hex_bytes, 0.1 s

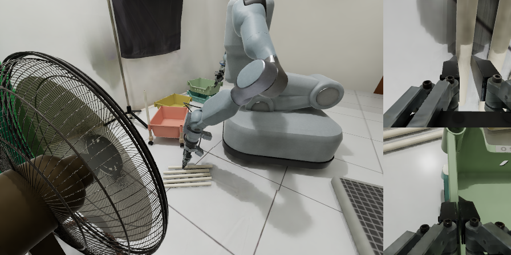R 229 462 1618, -41 87 -26, -75 -16 64, 3. L -44 643 690, -26 97 -1, 6 0 -100, 15. Camera 657, 0 50 87, 100 0 0

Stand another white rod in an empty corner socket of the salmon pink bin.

7BA7F388C800800800FFF800800800800800800F5E
